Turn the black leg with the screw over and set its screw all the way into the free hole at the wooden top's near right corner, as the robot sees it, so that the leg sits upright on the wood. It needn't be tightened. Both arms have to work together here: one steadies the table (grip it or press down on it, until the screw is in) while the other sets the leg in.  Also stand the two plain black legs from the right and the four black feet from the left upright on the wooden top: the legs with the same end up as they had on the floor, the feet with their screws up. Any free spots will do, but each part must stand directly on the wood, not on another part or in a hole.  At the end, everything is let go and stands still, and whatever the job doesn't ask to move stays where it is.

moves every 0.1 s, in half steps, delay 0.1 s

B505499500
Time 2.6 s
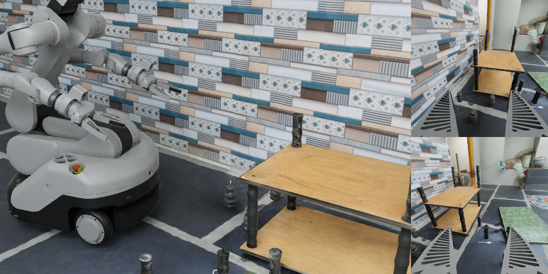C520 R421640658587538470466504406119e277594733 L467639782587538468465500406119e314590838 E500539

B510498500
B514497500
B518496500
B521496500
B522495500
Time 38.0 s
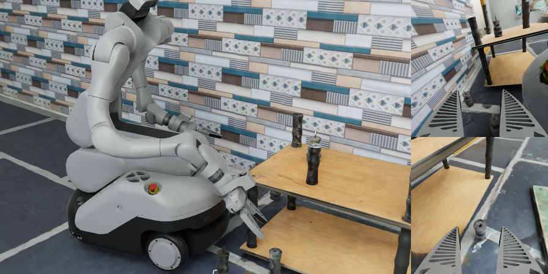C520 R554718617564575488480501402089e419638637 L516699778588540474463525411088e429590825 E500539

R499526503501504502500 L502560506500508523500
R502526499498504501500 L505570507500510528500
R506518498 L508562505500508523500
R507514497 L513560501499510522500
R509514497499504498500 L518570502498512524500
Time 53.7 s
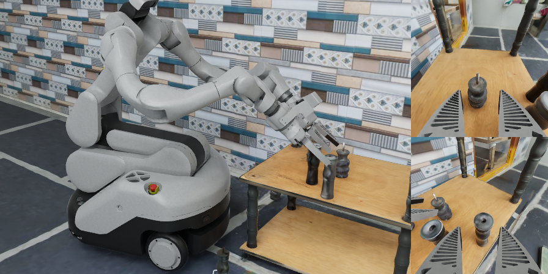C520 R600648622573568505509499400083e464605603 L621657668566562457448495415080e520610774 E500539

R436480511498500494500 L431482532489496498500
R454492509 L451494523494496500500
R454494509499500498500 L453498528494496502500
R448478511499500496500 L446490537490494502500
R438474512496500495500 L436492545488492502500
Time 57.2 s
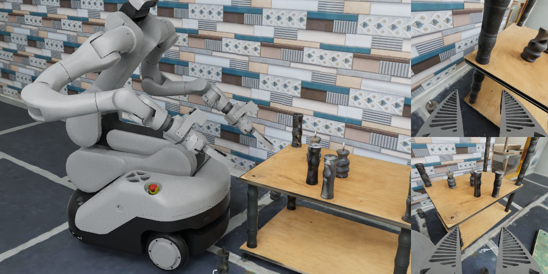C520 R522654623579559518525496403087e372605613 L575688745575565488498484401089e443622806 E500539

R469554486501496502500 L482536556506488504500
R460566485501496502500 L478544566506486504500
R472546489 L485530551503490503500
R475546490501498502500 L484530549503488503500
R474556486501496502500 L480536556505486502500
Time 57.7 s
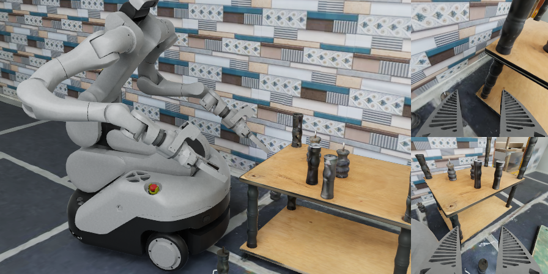C520 R516666619578559521528496404087e367603617 L571696757574567497508487401089e438620806 E500539

R468566484 L476544567506484504500
R479544489 L481530546503490503500
R481544488499496503500 L482528549503488503500
R480558486 L479534559505486502500
R480564482499496503500e507516508 L475540569506484504500
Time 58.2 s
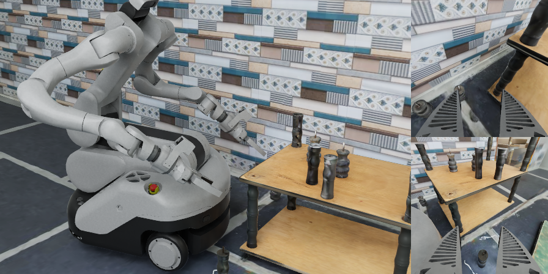C520 R510679616577560523531497405087e366603619 L567704770572569507519490402089e434620805 E500539

R491540486 L482528549503488503500
R494538485498498501500 L482526549504488500500
R492552484497496503500 L478532562505486502500
R489562481496494506500 L471542566503484503500
R494540485497496503500 L481528547503488501500e486504484
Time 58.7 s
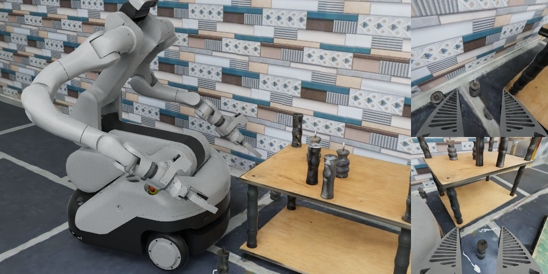C520 R507693613574562524534497406087e369607618 L562712783570570517530494405089e431620803 E500539

R499540485498494505500 L481528546504488500500e485506482
R496554484497492510500 L480532556505486502500
R498562477495492510500 L479538563503484501500
R502538482496494506500 L487524545503488501500
R507536485498494505500 L486526544503488501500
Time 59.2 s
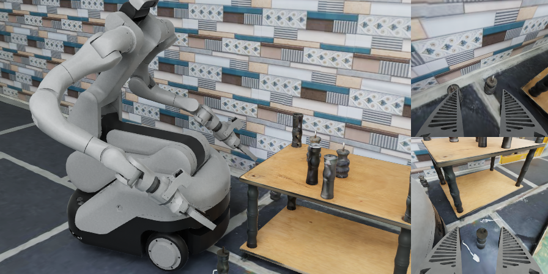C520 R506705610569567527539497408087e375610615 L557720794567570526540496408089e429621799 E500539

R504552488497492510500 L485532557504486499500
R506560481495492510500 L482540566504484499500
R508536482496496508500 L488528543503490501500
R512536485498496505500 L493530539503490501500
R507550491498496507500 L493538545504488499500
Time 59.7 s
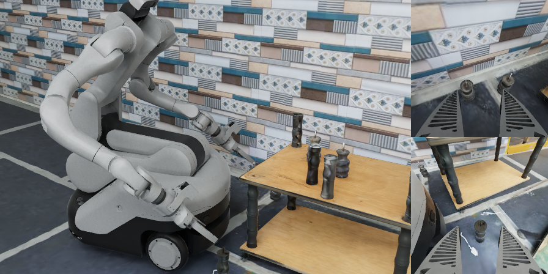C520 R506717608563572529543499410087e382614612 L554728805563570534548499412089e429623797 E500539

R513546489498496505500 L492540548504488499500
R514520491 L496522529502494499500
R511516496498498501500 L501518521502496499500
R507524502 L503522520
R507524502501498502500 L503522520502496499500
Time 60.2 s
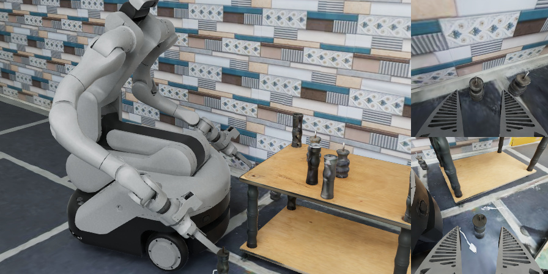C520 R508726608559575530546500411087e389619613 L553736812561569539553500415089e432626795 E500539

R508518499 L503518520
R506514498 L504512516
R504512500 L504510511
R503510501 L506508511499498498500
R503510501 L505506509
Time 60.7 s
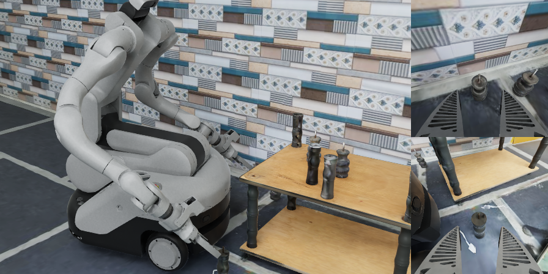C520 R509730607559575530546500411087e392621614 L553740815561569540554500416089e435627794 E500539

R501510504 L503506509
R501510504 L503508507
R501508502 L503508507
R501506502 L505504507
R499504503 L505500507
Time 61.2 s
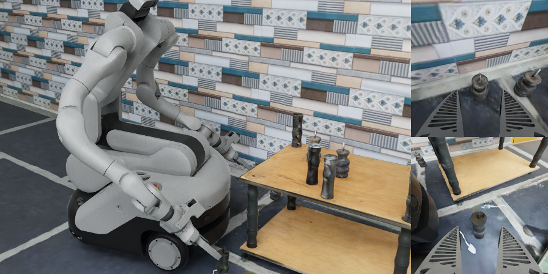C520 R510732608559575530546500411087e394623614 L554743815561569540555499416089e436628793 E500539

L503496507
L503496507
L502496506
L502496506
L502496506
L502496506
L502496506
L500496506
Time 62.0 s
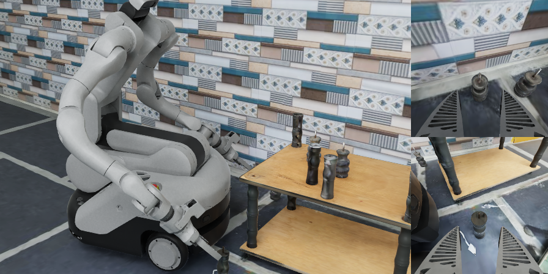C520 R509732608558575531546500411087e394623615 L554743816561569540555500416089e437628793 E500539

L501498504
hold
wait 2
R513514506 L510512509
R524526512 L521524518
R540534515 L538534522
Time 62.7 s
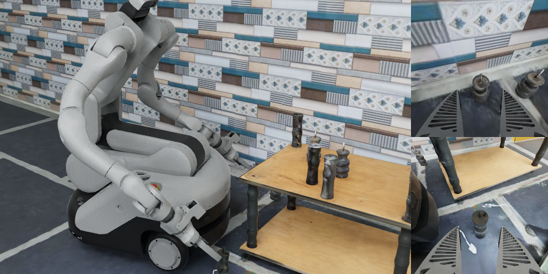C520 R510735610558576531547501412087e396625616 L555745818561569540555500417089e440629793 E500539

R546536515 L543536524
R545532513 L542530521
R531514503 L526516512
R524512502 L521514509
R520518503 L519518510
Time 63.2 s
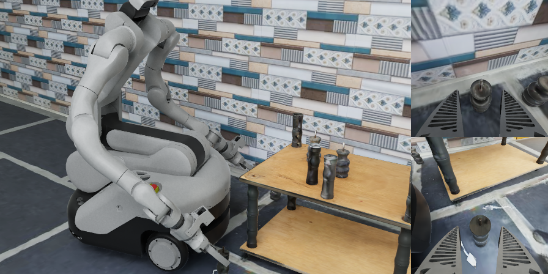C520 R517743613558575531547501412087e405630620 L562752822561569540555500416089e450632792 E500539

R521518505 L521516509
R520512503 L518512508
R518510502 L514510508
R515508501 L511508507
R510504498 L508504504
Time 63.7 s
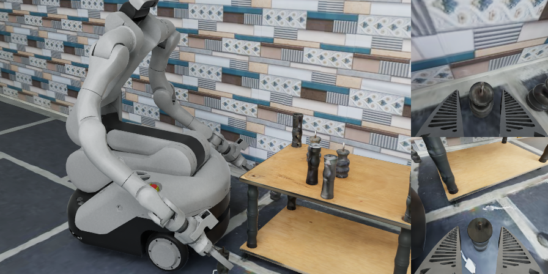C520 R521747615558575531547501412087e410632622 L566755824561569540555500417089e456633791 E500539

R508502499 L507504502
R506504500 L507506502
R508506499 L508506504
R508508499 L508506504
R508506499 L508504504
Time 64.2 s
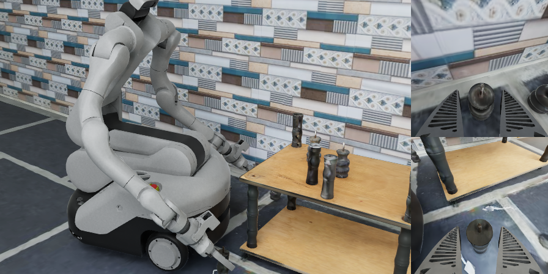C520 R522748615558575531547501412087e412633623 L567757825561569540555500417089e458633791 E500539

R506502500498500501460 L505502502502500499460
R506498498498500501460 L503500501502500499460
R503500497500502500460 L501500497500500500460
R500500494500502500460 L499502496498500501460
R500500496500502500460 L499502496498500501460
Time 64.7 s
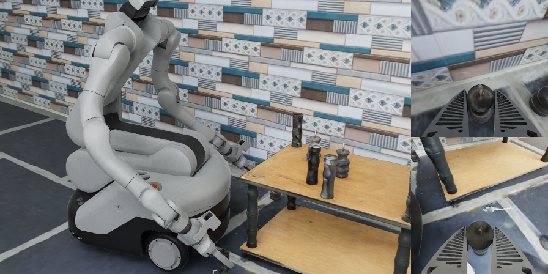C520 R523748616558575531547500412055e413633623 L568757826561568541555500416058e460633791 E500539

R500500496500502500460 L497502497498498501460
R500500494 L497502499
R500500494 L496504500
R500500496 L493506498
R500500496 L493506498
R500500496 L495504498
R500500496 L496504500
R500500496 L496504500
R500500496 L496504500
L496504500
L496504500
L497502499
L497502499
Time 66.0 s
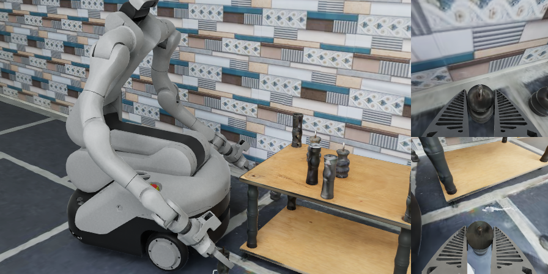C520 R523748615558575531546500411055e412633623 L568757825561568540555500417058e459633791 E500539

L497502499
L497502499
L497502499
L496504500
L497502499
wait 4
R498488501 L499480496500502500490
R498474501 L498456494
R496460500 L496430482500506500490
R492452501 L494414468500510500490
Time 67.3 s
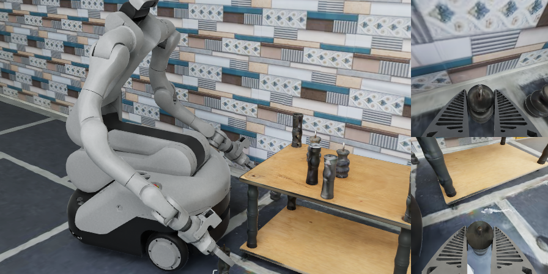C520 R524743615559575530546500411055e409631621 L569748823562568539554499416058e453631793 E500539

R489440500499500498490 L494408449499514498490
R485432501501500497490 L492408439499516498490
R482430504501500497490 L494414427499518496490
R482430504500502496490 L496420420499520496490
R481430505502502495490 L495422417499520496490
